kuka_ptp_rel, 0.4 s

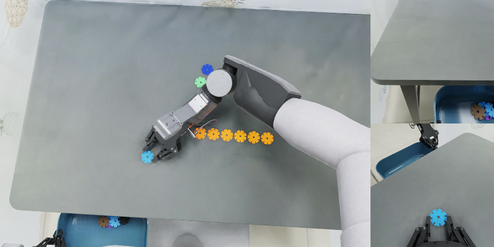R joints 58 13 -99 -54 36 -24 66, 284 100 13, -55 64 -54, 74 67 3, 27. L joints 73 6 -19 -102 -18 -16 -23, 71 340 -61, 74 -6 -67, -1 -100 7, 3. Camera 147 6 854, 25 2 -97, 4 -100 -1

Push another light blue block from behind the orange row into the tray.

R: PTP_REL {A1 0.15, A2 -2.08, A3 -3.59, A4 -6.44, A5 -1.31, A6 3.75, A7 -4.94}
R: GRIP(27.0)
L: GRIP(0.0)
